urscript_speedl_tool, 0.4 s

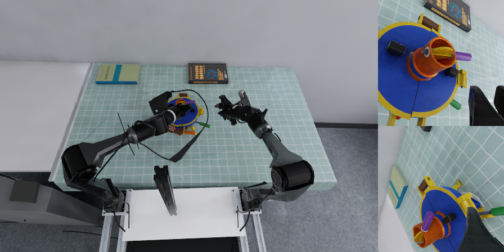R 153 744 549, -40 69 60, 46 72 -52, 31. L -18 696 516, 36 58 73, 82 -57 5, 18. Camera 968, 1 85 52, 100 -2 0

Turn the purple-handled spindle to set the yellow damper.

speedl(in_tool([-0.048, -0.077, 0.042, 0.06, -0.32, 0.41]), a=5) # right
rq_move(174) # right
speedl(in_tool([0.000, 0.000, 0.000, 0.00, 0.00, 0.00]), a=5) # left
rq_move(212) # left
